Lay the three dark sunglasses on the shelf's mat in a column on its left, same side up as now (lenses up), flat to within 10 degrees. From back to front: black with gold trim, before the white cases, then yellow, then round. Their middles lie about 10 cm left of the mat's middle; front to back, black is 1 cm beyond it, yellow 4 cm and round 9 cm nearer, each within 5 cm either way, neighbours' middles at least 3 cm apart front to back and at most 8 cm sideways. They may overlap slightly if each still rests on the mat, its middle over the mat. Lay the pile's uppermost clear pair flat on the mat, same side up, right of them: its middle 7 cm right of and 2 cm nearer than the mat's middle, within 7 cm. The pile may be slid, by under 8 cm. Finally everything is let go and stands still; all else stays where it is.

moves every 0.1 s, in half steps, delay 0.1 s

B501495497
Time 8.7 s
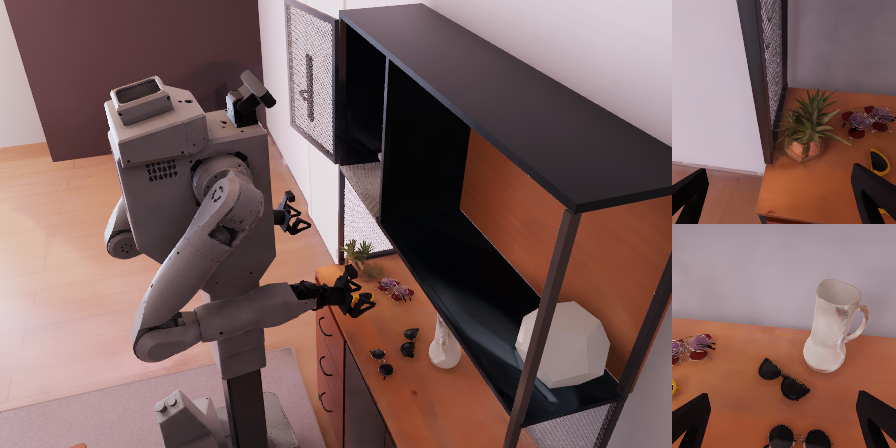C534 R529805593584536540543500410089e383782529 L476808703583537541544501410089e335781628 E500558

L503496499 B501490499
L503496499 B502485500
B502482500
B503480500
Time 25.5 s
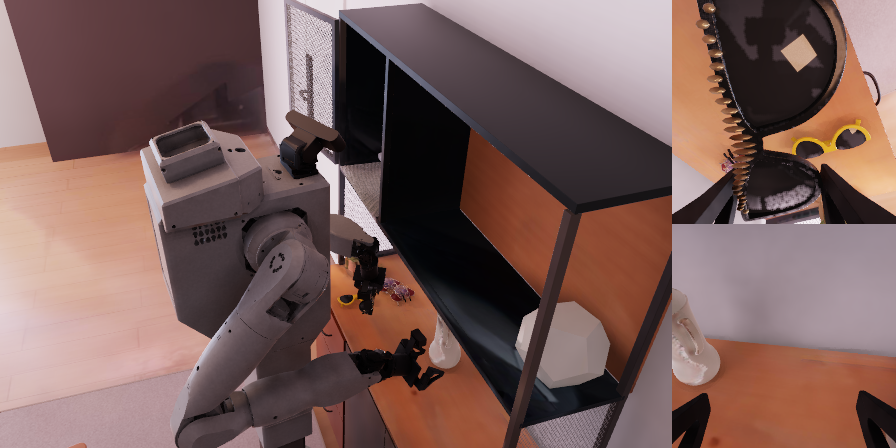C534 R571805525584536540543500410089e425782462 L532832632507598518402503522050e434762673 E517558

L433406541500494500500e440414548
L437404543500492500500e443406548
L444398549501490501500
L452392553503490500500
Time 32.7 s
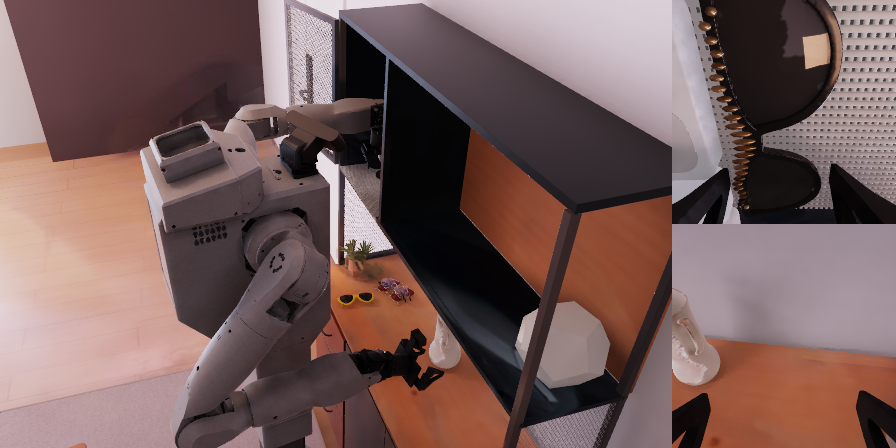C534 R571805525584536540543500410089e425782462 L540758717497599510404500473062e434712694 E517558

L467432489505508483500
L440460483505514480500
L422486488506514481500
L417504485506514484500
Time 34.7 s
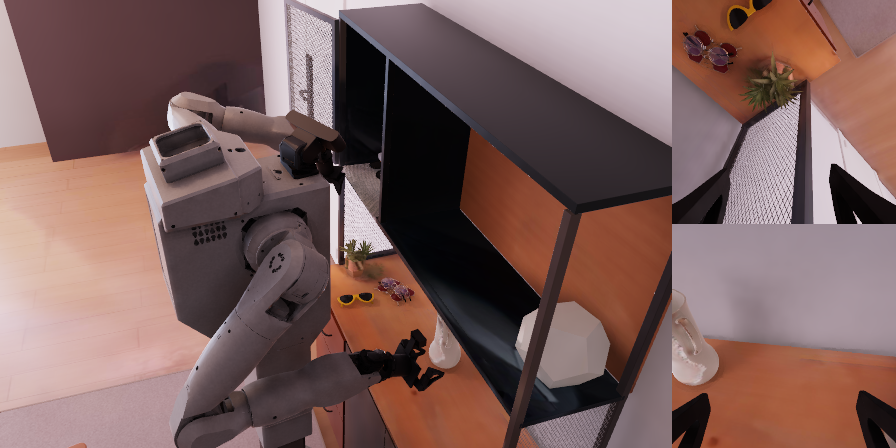C534 R571805525584536540543500410089e425782462 L500775693516598511409510541062e386697681 E517558

L506578473496524507500
L513572479500522506500
L515572481500522506500
L516572477497524506500
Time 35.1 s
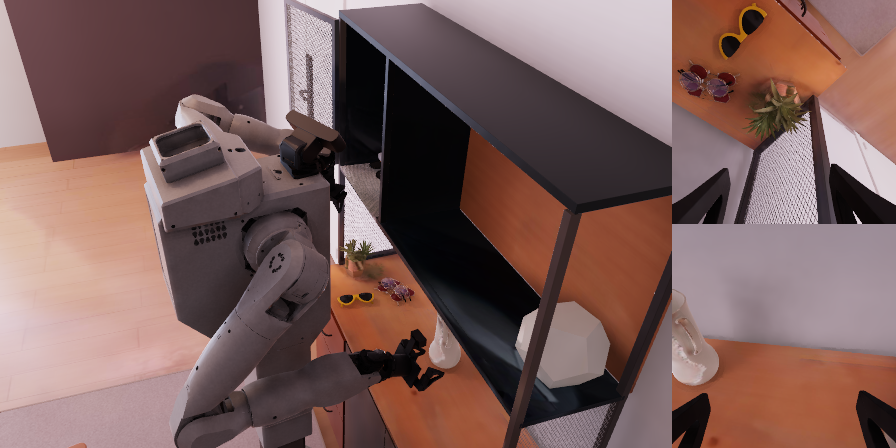C534 R571805525584536540543500410089e425782462 L501789688514599509417507555062e391700684 E517558

L517572478497522506500
L516572479497522506500
L517572478497522506500
L516572477497522506500
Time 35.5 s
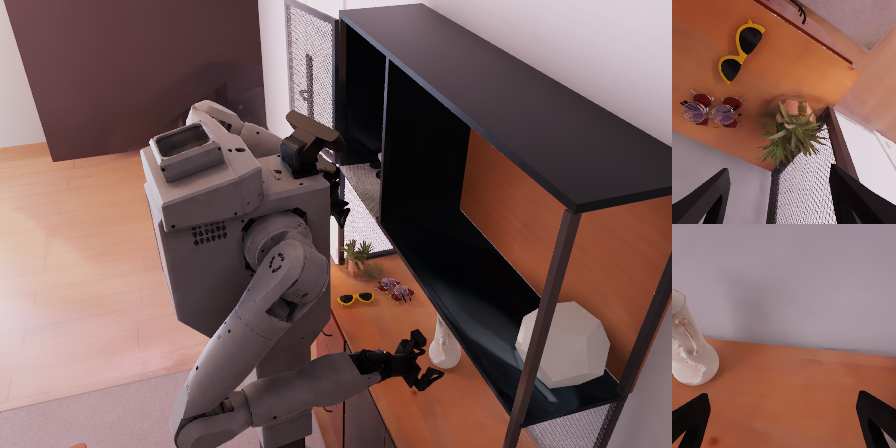C534 R571805525584536540543500410089e425782462 L504803684511599506426504567062e398706687 E517558

L517572478499522504500
L517572475497522503500
L516572477496522504500
L516572477497524506500
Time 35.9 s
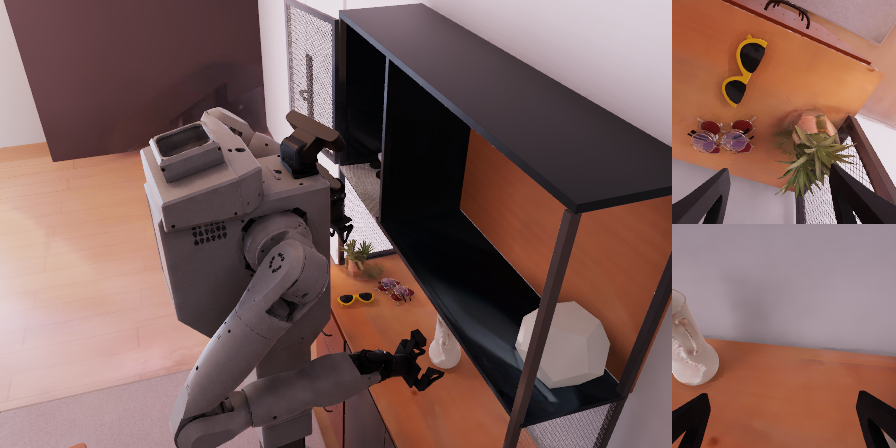C534 R571805525584536540543500410089e425782462 L507816681509599503437503578062e405713689 E517558

L519572476497522506500
L518572474497522506500
L518572474497522506500e538556497
L518570474499522504500e537558495
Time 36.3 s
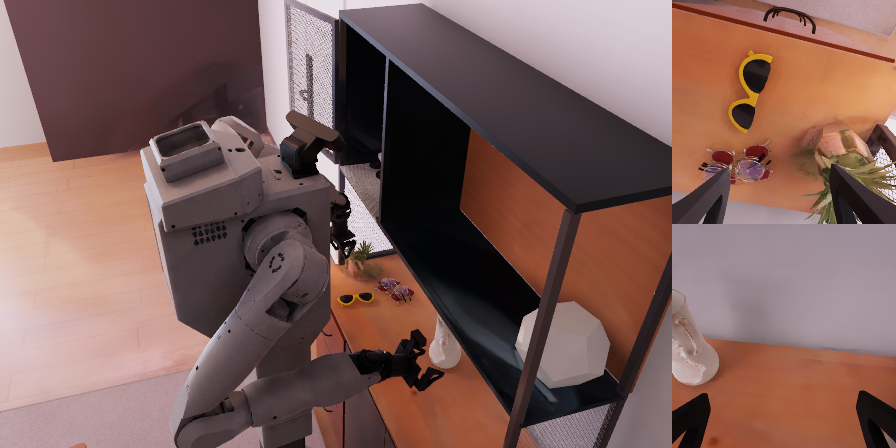C534 R571805525584536540543500410089e425782462 L510830677506600501450502586062e414721690 E517558

L515580471497524506500e539560492
L510588466498524509500
L511580461495522509500
L513544479497514503500
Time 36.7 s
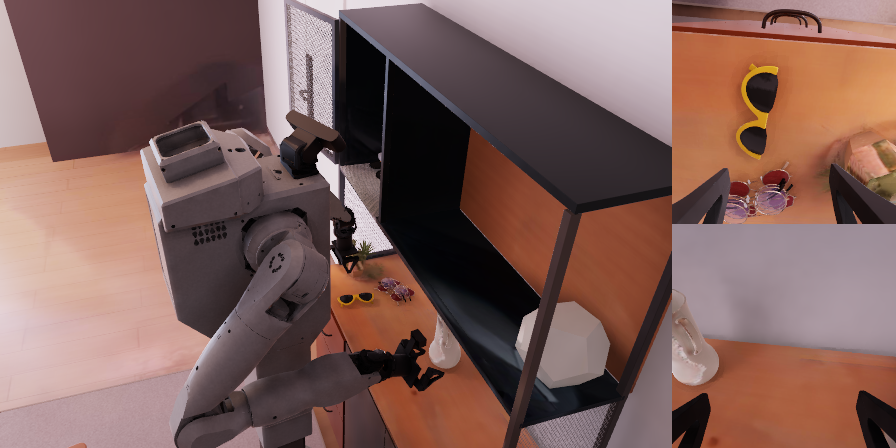C534 R571805525584536540543500410089e425782462 L513844673503600500464501593062e421731688 E517558

L514536488500512503500
L512536489500512503500
L511542491500512503500
L510528482497508503500
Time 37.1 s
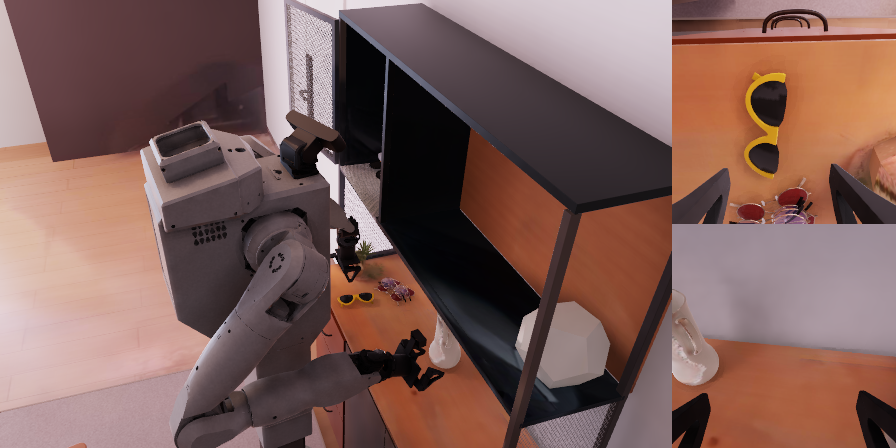C534 R571805525584536540543500410089e425782462 L515851671501600500472500596062e426736687 E517558

L505522486499506504500e526506501
L507520493500506503500e526502501
L515516495500508500500
L527506497500506497500
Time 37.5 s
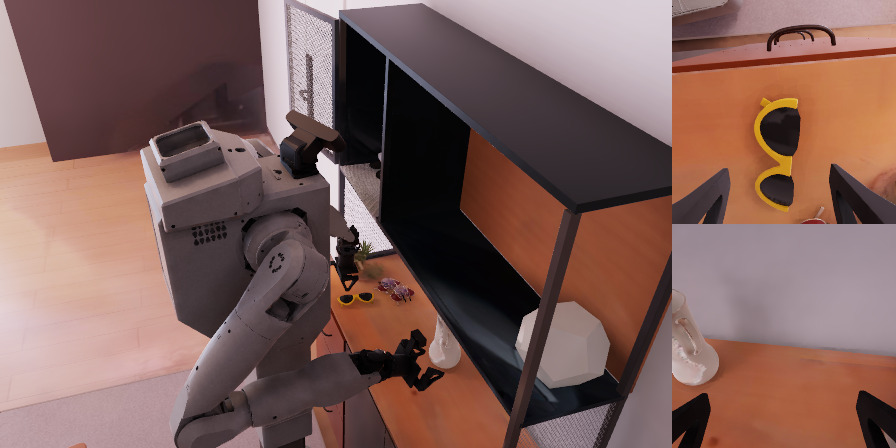C534 R571805525584536540543500410089e425782462 L513858667496600499477501597062e430738687 E517558

L517510496
L510512495500504500500
L508514497
L507514495500506500500
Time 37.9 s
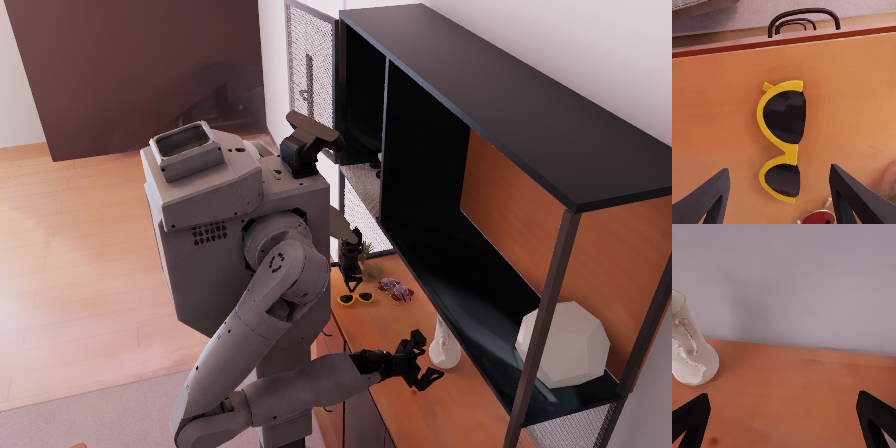C534 R571805525584536540543500410089e425782462 L517859667498600499480500598062e433740686 E517558

L503510494
L501504496
hold
hold
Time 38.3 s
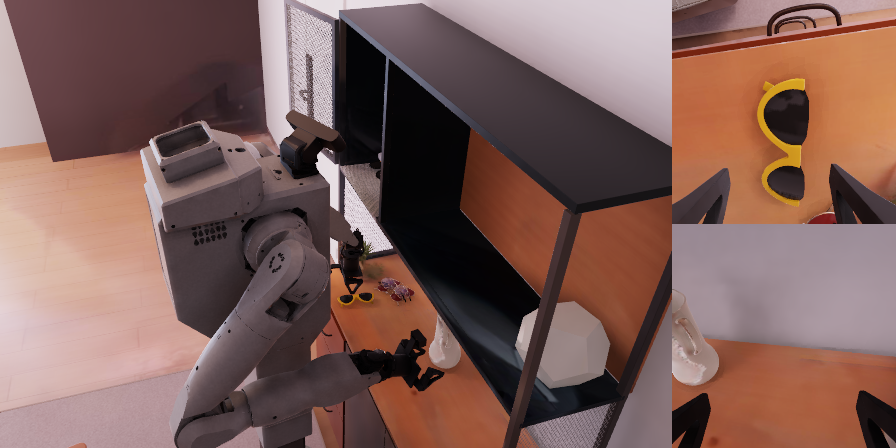C534 R571805525584536540543500410089e425782462 L518861667498600499482500598062e434741686 E517558

hold
L499520499
L494542500
L493558499
L490566493
L495558493
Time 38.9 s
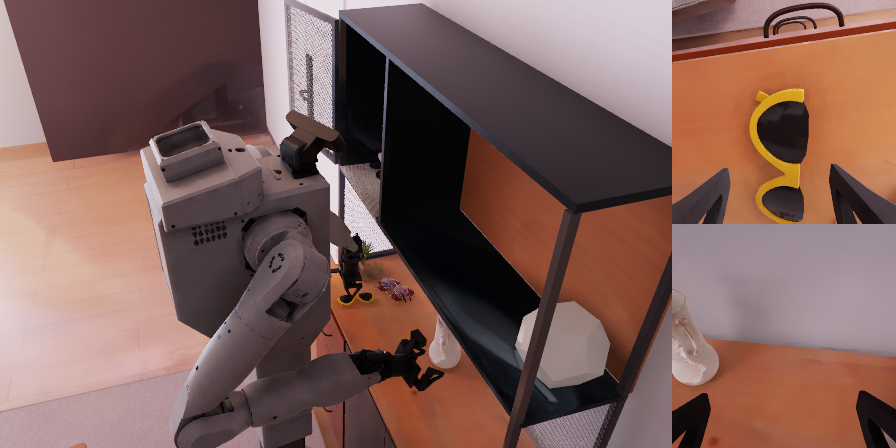C534 R571805525584536540543500410089e425782462 L517868667498600499482500598062e436744685 E517558

L498550496
L500536497
L500528500
L499514499500500500495
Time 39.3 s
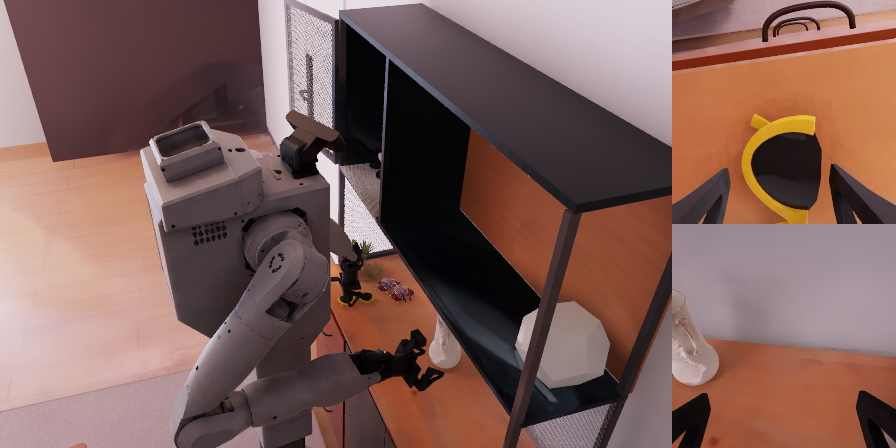C534 R571805525584536540543500410089e425782462 L517877667497600499482501598062e439749682 E517558

L500506500500500500495
L500502500500500500492
L499502499500500500492e493508496
L499502499500500500492e493508496
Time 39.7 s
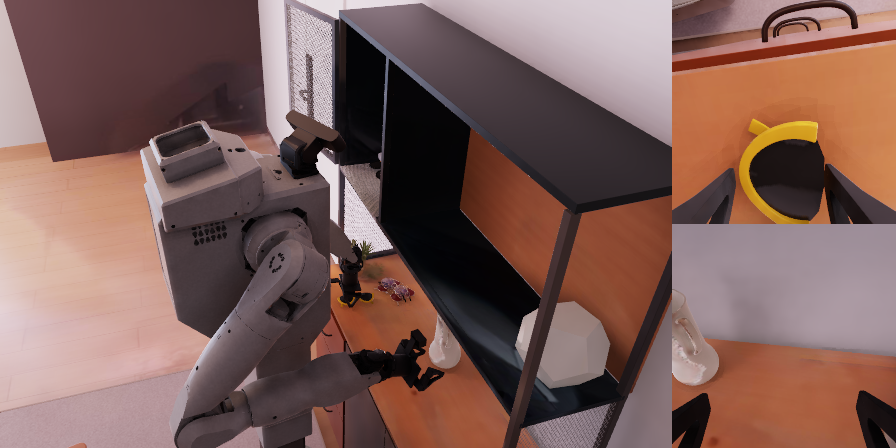C534 R571805525584536540543500410089e425782462 L517878667497600499482500598053e439750682 E517558

L496504496500500500492
L496502499500500500492
L501498501500500500492
L503498503500500500492
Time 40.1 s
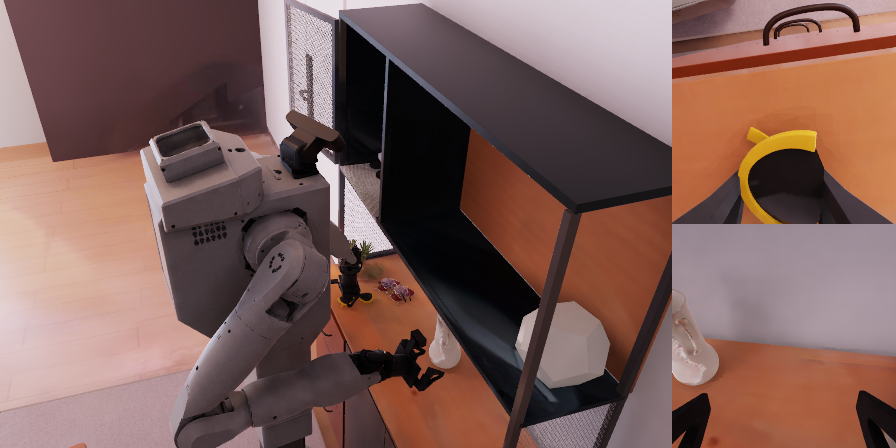C534 R571805525584536540543500410089e425782462 L516879666497600499482501598042e439750681 E517558

L501498501500500500495
L501500501500500500495
L501482501500500500506
L500466500
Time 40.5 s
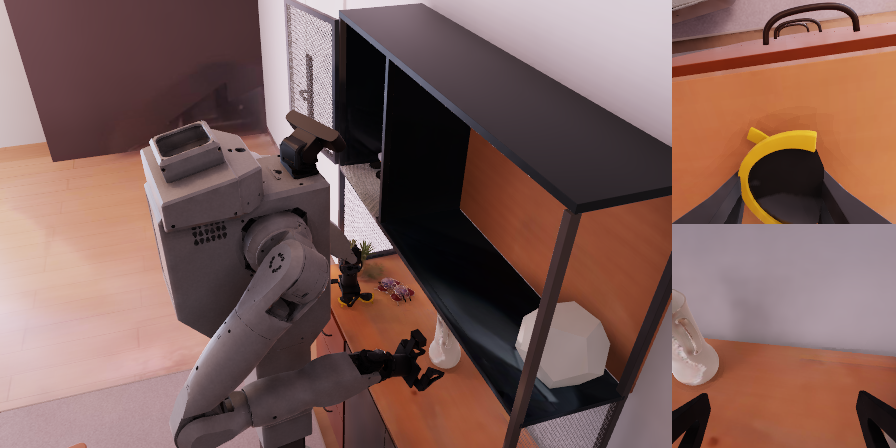C534 R571805525584536540543500410089e425782462 L516878666497600499482501598041e438750682 E517558

L501444501
L498430509
L502450515
L502478513
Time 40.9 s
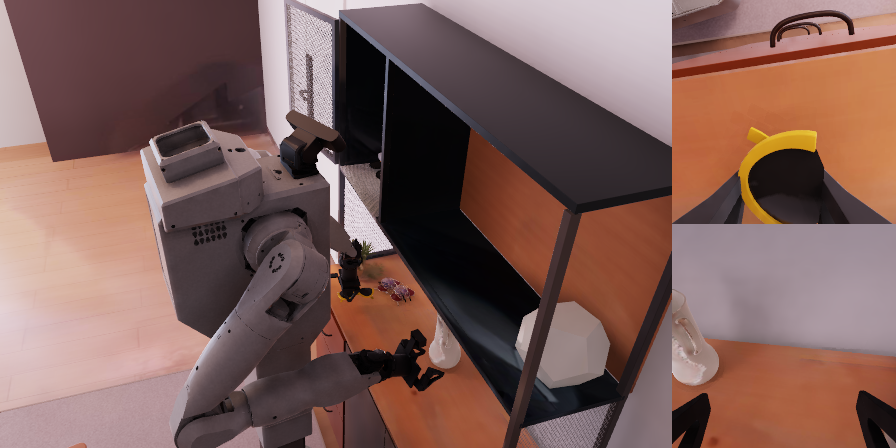C534 R571805525584536540543500410089e425782462 L516869665497600498483501599041e435746684 E517558

L499498507
hold
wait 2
L496470499501490499500
L494442497500480497500
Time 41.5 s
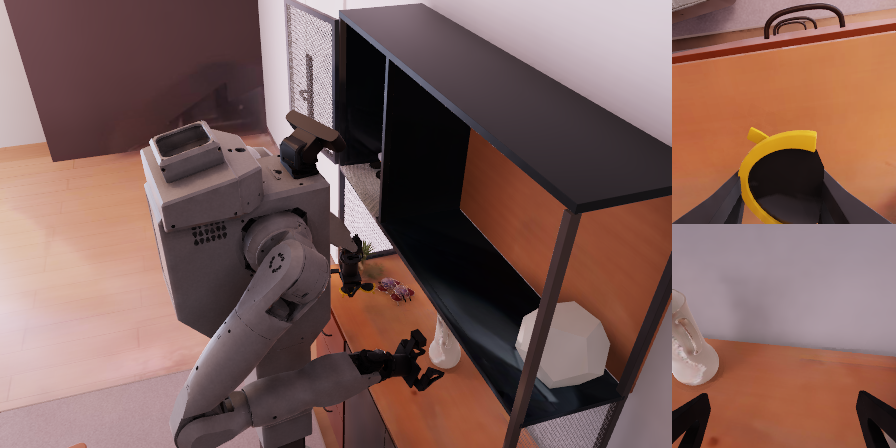C534 R571805525584536540543500410089e425782462 L516867667497600500481500598041e434744685 E517558

L488414495498472493500
L485402511503466494500
L479394511504462496500
L479390503504462496500
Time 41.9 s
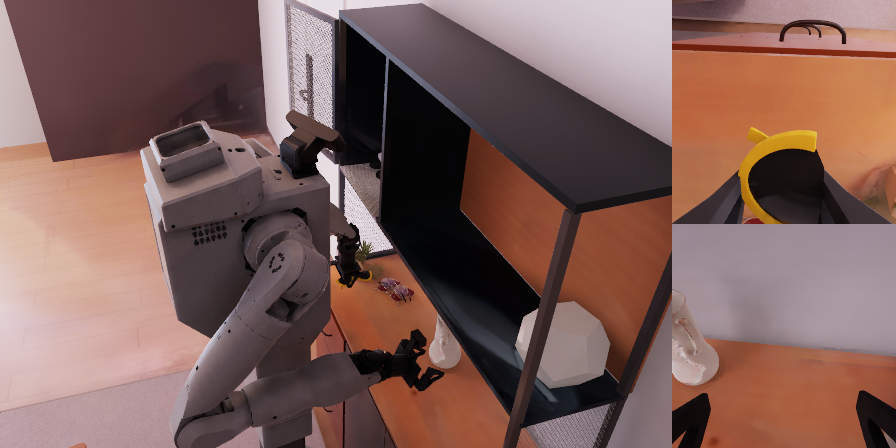C534 R571805525584536540543500410089e425782462 L514851665499600499462501592041e426737687 E517558

L483386498504462496500
L482386502504460496500
L482388505505460497500
L479390505506460500500
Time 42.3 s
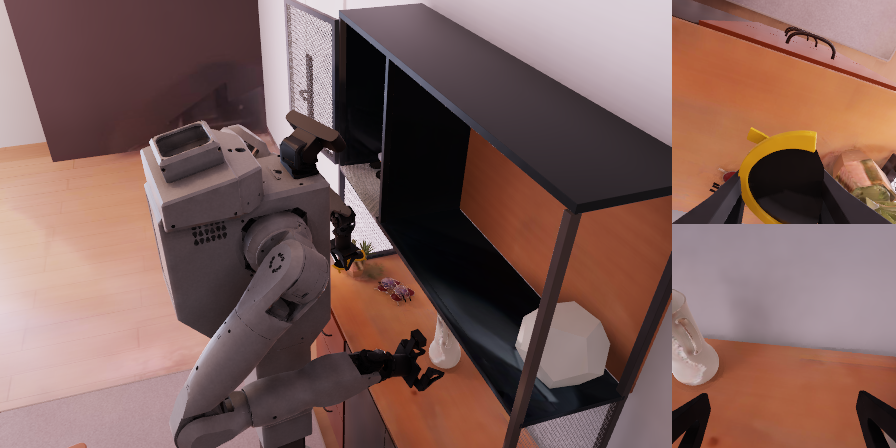C534 R571805525584536540543500410089e425782462 L510830664501600501438500578041e417726689 E517558

L482390502506460500500
L485390502506462500500
L485392505506462503500
L488394508506460503500
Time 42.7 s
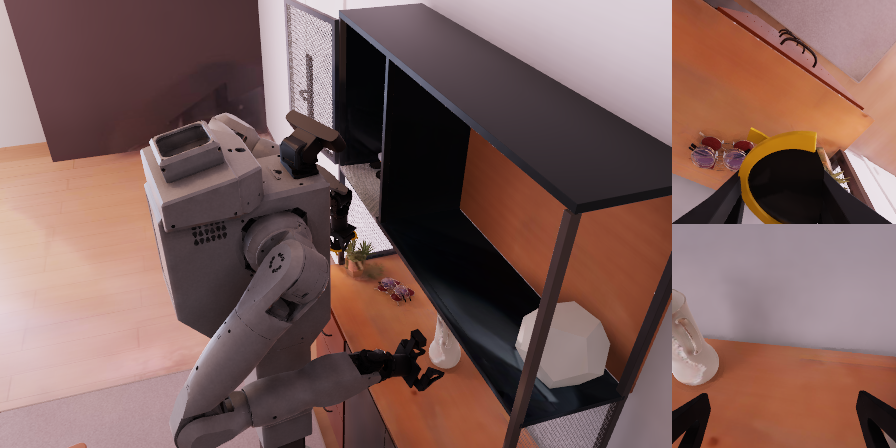C534 R571805525584536540543500410089e425782462 L506810664498600505419496558041e410717689 E517558

L492394509504460501500
L492394509504460501500
L494394513506460503500
L498396514504460501500
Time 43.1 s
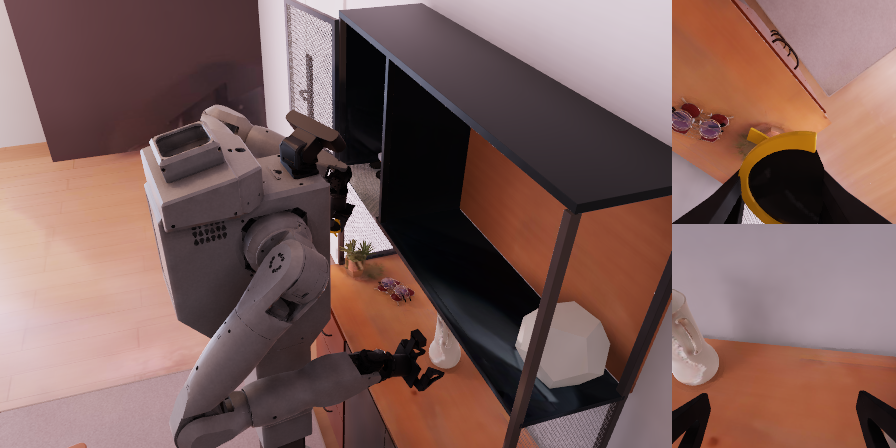C534 R571805525584536540543500410089e425782462 L504789664493600506406492533041e406710689 E517558

L504396520503460500500
L504396525501460499500
L516398536500460494500
L526400545500460492500
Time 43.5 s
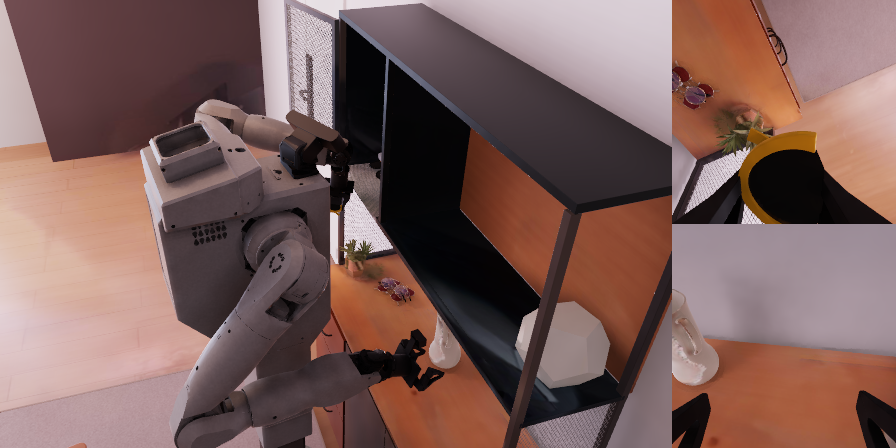C534 R571805525584536540543500410089e425782462 L504770667491599504401491506041e404706689 E517558

L541418559499466489500
L550434561498474487500
L551456557498482487500
L554468548497486489500
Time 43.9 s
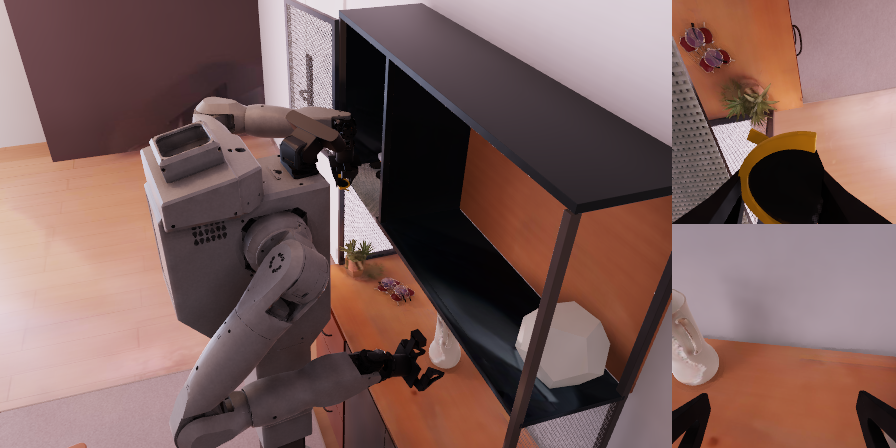C534 R571805525584536540543500410089e425782462 L511755679497600502401497485041e406704690 E517558

L552474547495490490500
L553472545497492492500
L534480531500494494500
L530484524500496497500e530522505
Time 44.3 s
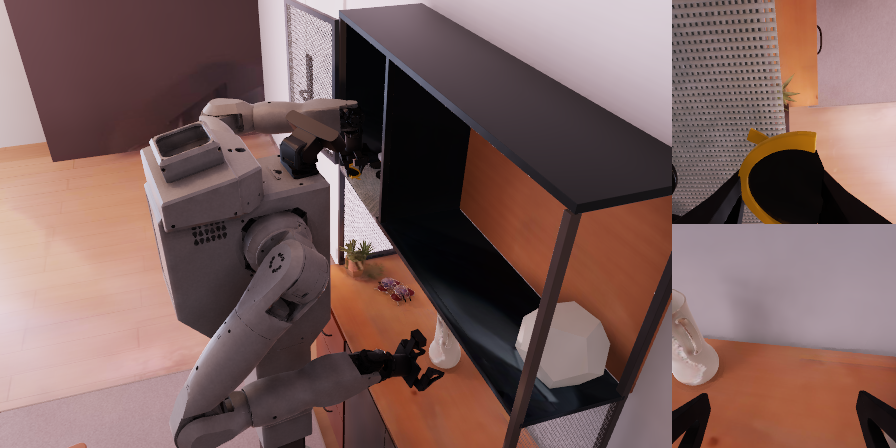C534 R571805525584536540543500410089e425782462 L520750688502600499403502477041e411706691 E517558

L528486525497496500500e533524505
L531492531e540526506
L527508524
L518516513496498504500
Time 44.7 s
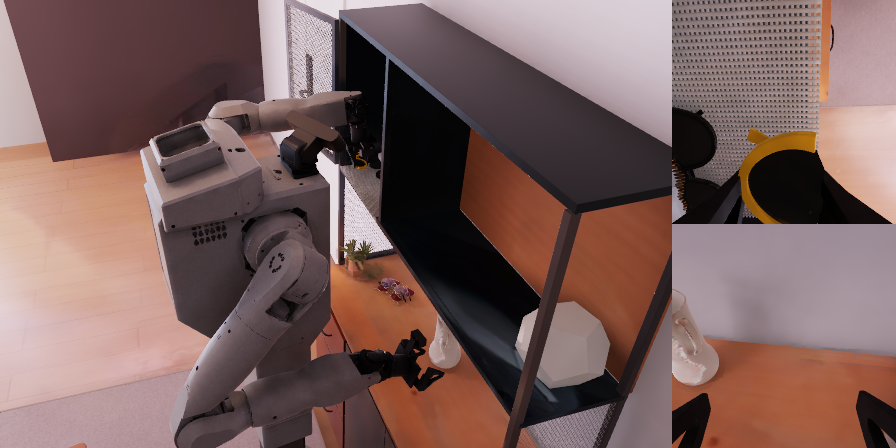C534 R571805525584536540543500410089e425782462 L526745693504600499403504475041e416709692 E517558

L515510511
L515508511
L512506511
L510506509499498501500
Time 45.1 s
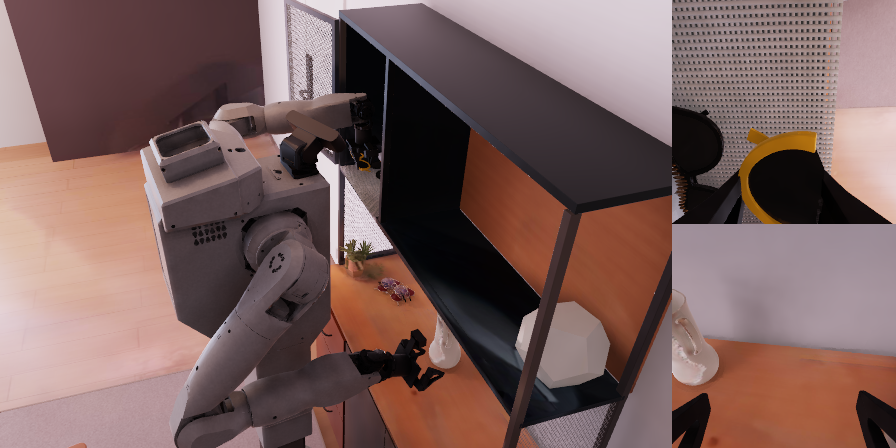C534 R571805525584536540543500410089e425782462 L528748695503600498403502474041e420711693 E517558

L509508511
L512508511
L507504507e509492502
L506502503e504488501
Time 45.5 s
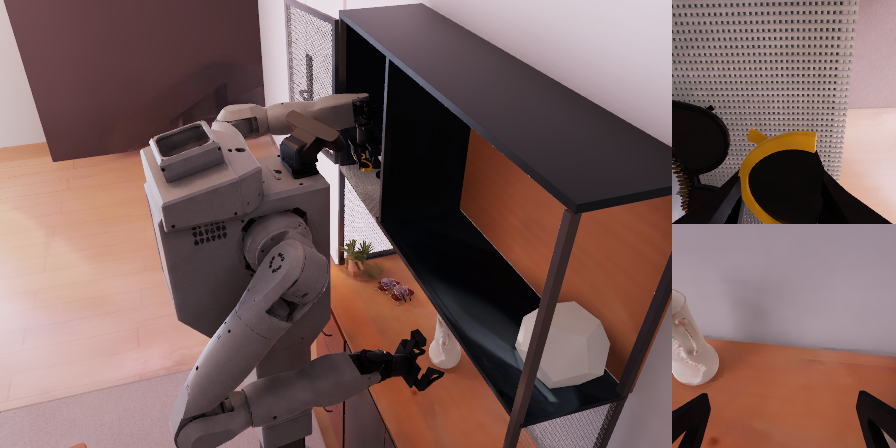C534 R571805525584536540543500410089e425782462 L529750697501600497404500473041e422712693 E517558

L503492503
L506482505
L504486504
L500496503
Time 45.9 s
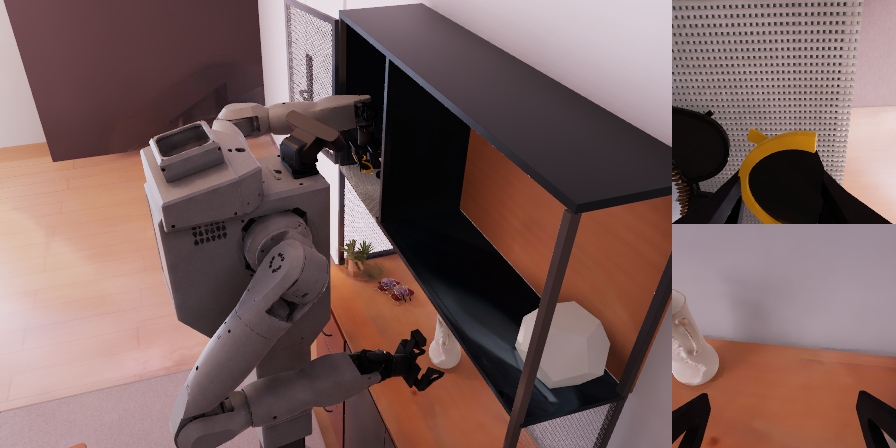C534 R571805525584536540543500410089e425782462 L530750696501600497403500474041e422711693 E517558

hold
hold
L499518501
L497534500500498500500
L496528499
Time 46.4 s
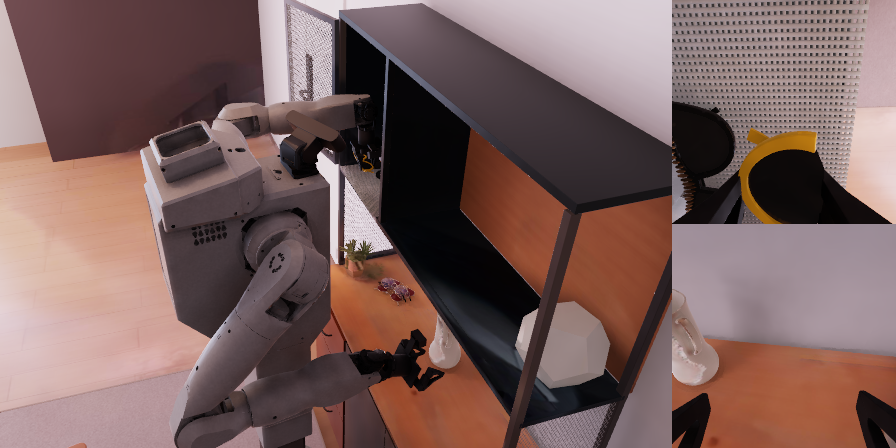C534 R571805525584536540543500410089e425782462 L531750697503600498404502474041e422711693 E517558

L494532497
L499528499
L501528499
L500518497
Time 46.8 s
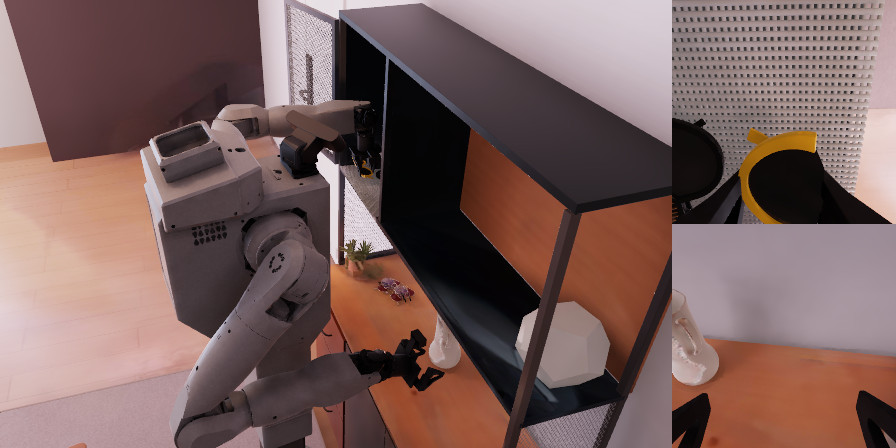C534 R571805525584536540543500410089e425782462 L530756697502600497404501473041e421712693 E517558

L504512498
L510510501
L514512502
L513512498
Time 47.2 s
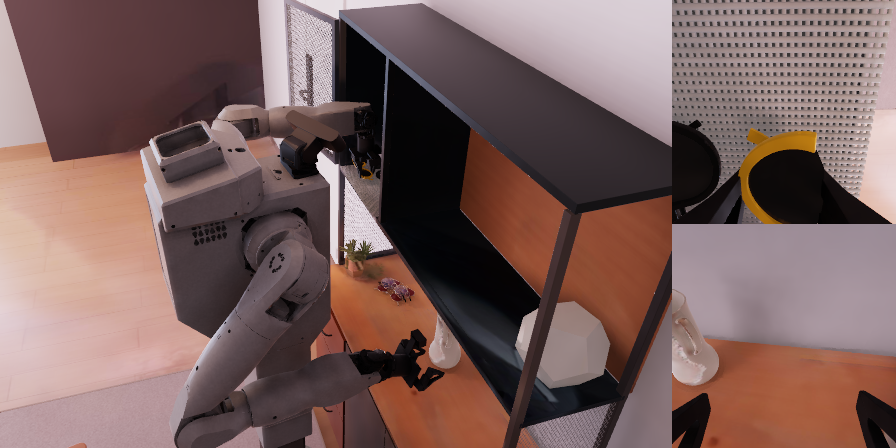C534 R571805525584536540543500410089e425782462 L531758698502600497404501472041e422712693 E517558

L514510496e516494503
L514508499e516492503
L514496502500500500514
L514492502501500499513
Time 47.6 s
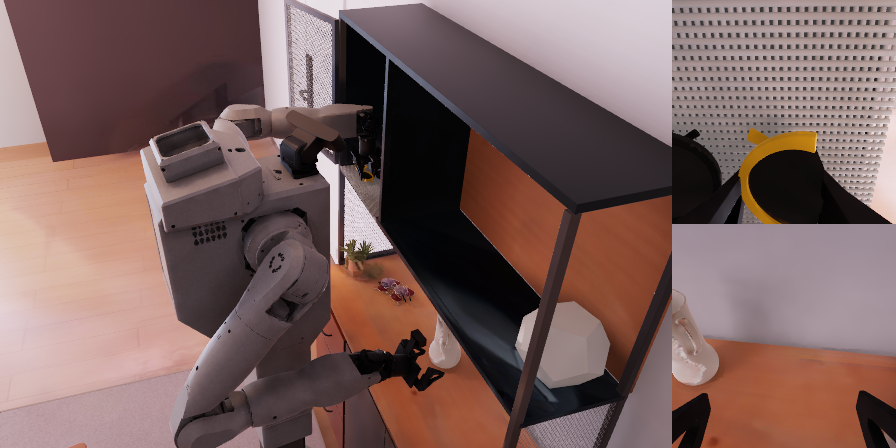C534 R571805525584536540543500410089e425782462 L532760698500600497404499472043e423712693 E517558

L508498497500500500509
L505500497
L505500497
L504502496
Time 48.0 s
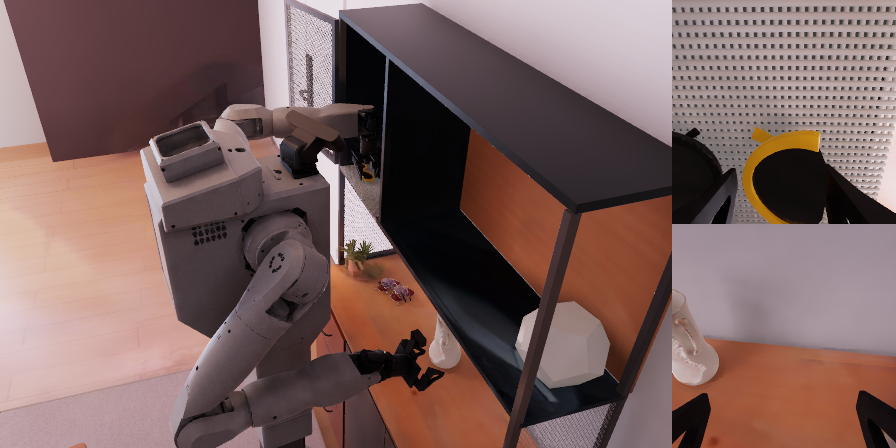C534 R571805525584536540543500410089e425782462 L532760698500600497404499472053e424712693 E517558

L503500497
hold
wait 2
L501476499
L500452500
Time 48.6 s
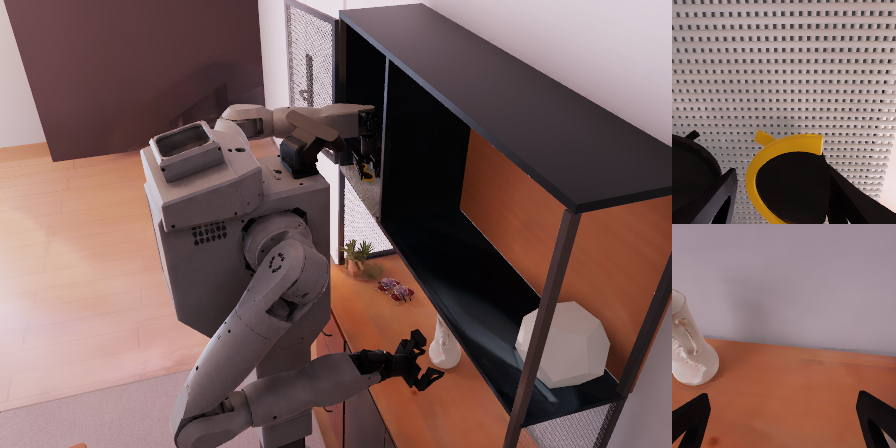C534 R571805525584536540543500410089e425782462 L533760698500600497404499473053e424711693 E517558

L485438489501498490500
L471436479502498480500
L442468466502496483500
L428494470503494484500
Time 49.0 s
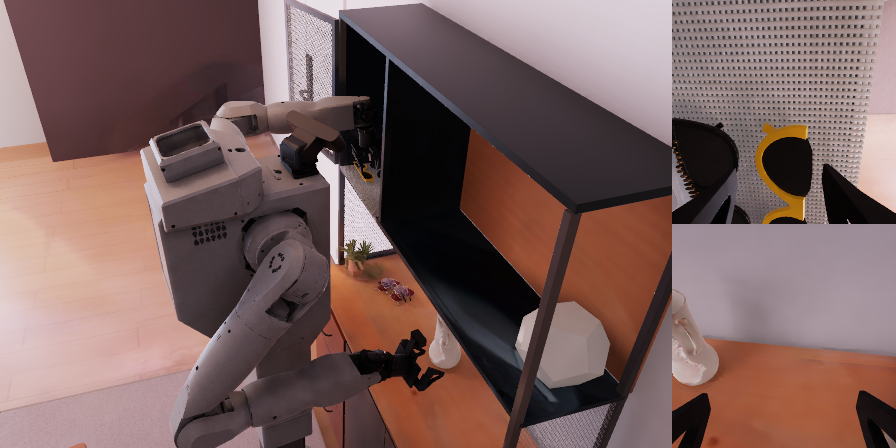C534 R571805525584536540543500410089e425782462 L531750693509600497404508473053e419708693 E517558

L430508461502494491518
L427516453499496501518
L436520451499496507511
L446522446498498509500
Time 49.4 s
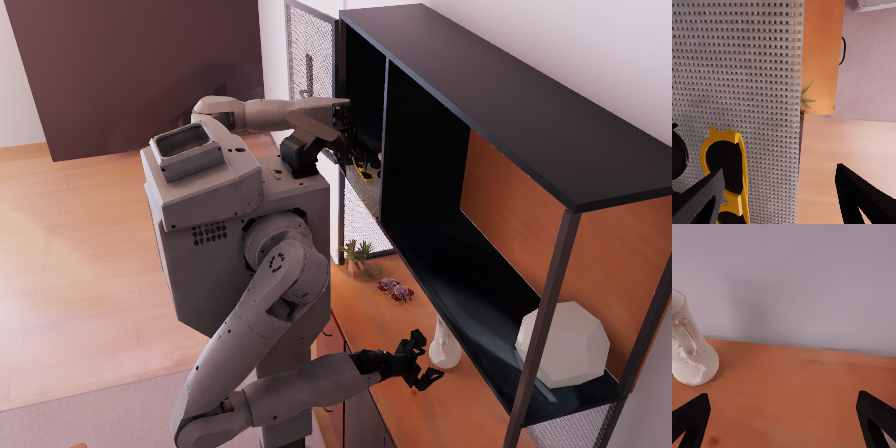C534 R571805525584536540543500410089e425782462 L519749686515599499406514470070e404703689 E517558

L453532444498498511500
L459540444496498513500
L468550449496498510500
L473554452496500507500
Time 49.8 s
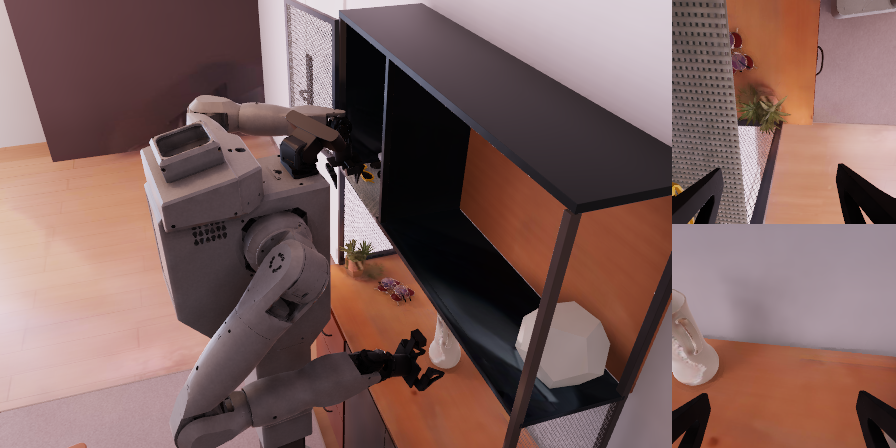C534 R571805525584536540543500410089e425782462 L512755674509600497405507469070e400702688 E517558

L479560454496500507500
L482560454496500507500
L489562455
L493564454496500504500
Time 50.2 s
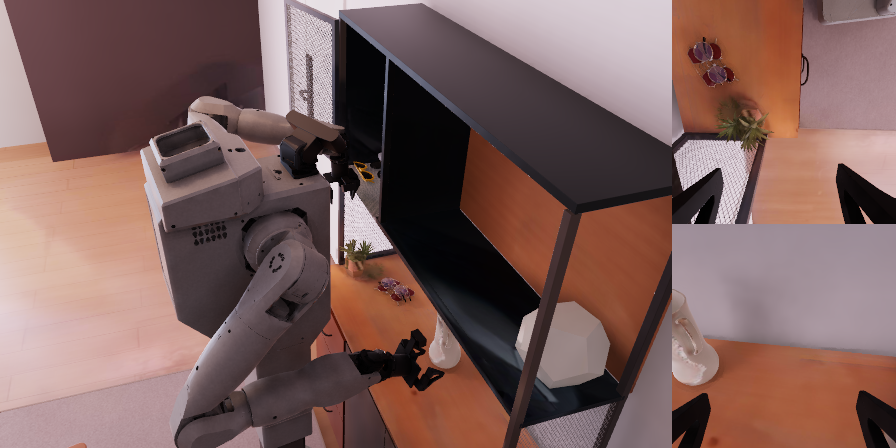C534 R571805525584536540543500410089e425782462 L509766666505600495405503468070e400703688 E517558

L496566453
L498566455
L499566453497502503500
L499566453496502504500
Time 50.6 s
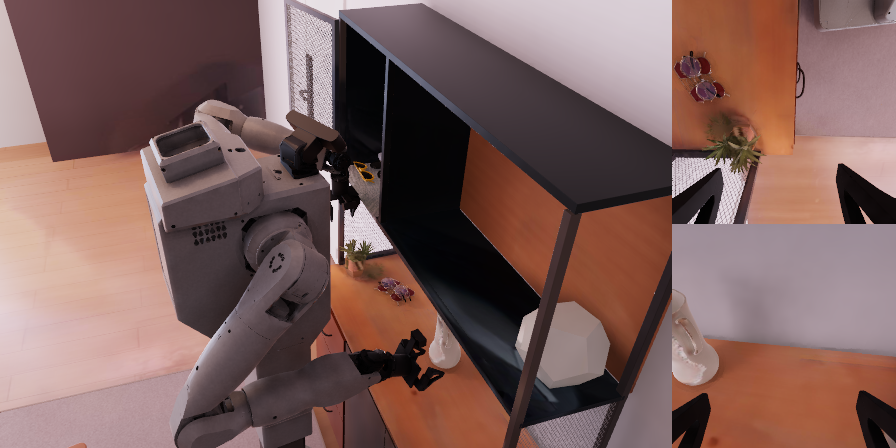C534 R571805525584536540543500410089e425782462 L509779658504600494405502468070e404707689 E517558

L503564455
L506564454496502502500
L507564453
L506566454496502504500
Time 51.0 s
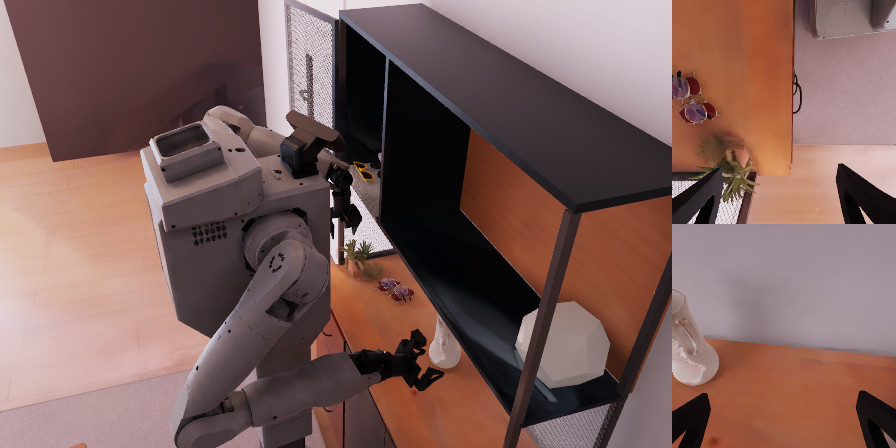C534 R571805525584536540543500410089e425782462 L510791649503600492405501469070e409713690 E517558

L509564454e534554498
L512564454496500502500e532558497
L510572450e532562494
L508584443494500503500e539568492
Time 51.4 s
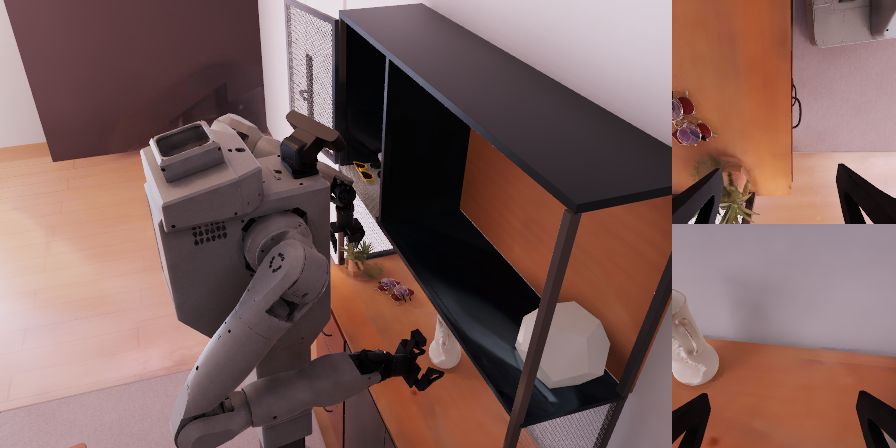C534 R571805525584536540543500410089e425782462 L513800643503600491405500470070e416720690 E517558

L508584434493504505500
L513568444494502503500
L520560454
L522556455
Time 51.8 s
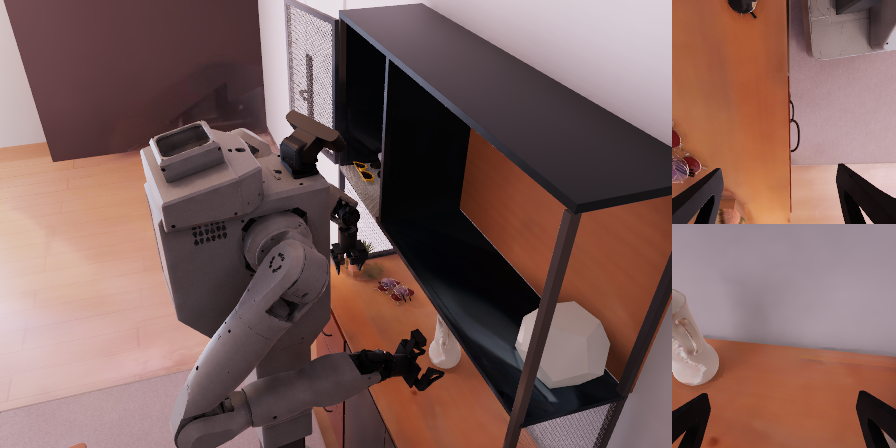C534 R571805525584536540543500410089e425782462 L516814632501599488404498471070e423732688 E517558

L523556451497502500500
L520560448
L523558451497500500500
L526556450496500499500
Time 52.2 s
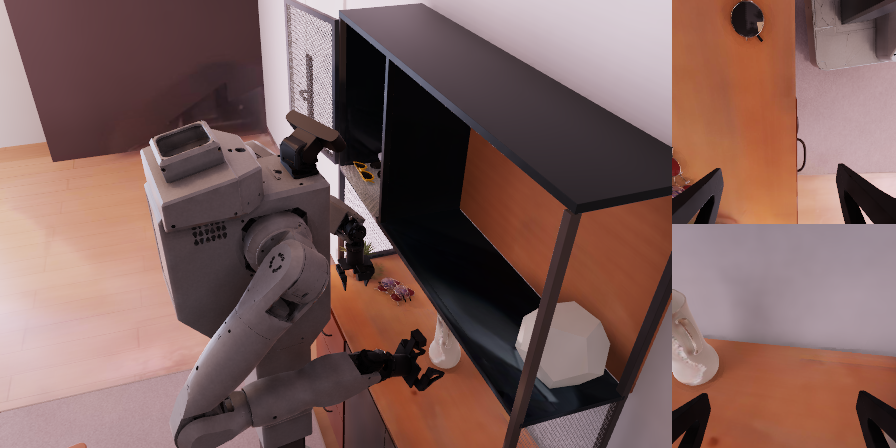C534 R571805525584536540543500410089e425782462 L521825624502599487404498471070e431742685 E517558

L526554448
L523556448e531564466
L527554446497500500500e531564463
L522556442
